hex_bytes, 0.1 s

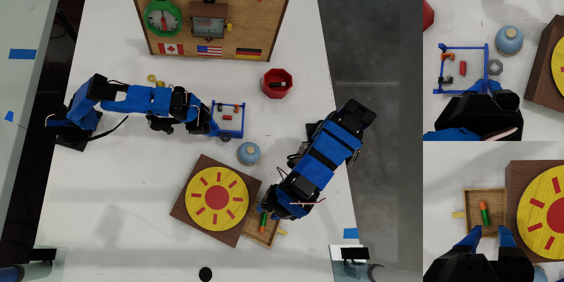R 115 552 59, -14 98 -16, -89 -5 46, 21. L 7 586 248, 51 86 -4, -10 1 -99, 6. Camera 623, 0 93 37, 100 0 0

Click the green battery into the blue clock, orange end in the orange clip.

82E7D485784270879ECE4800800800800800800FFF
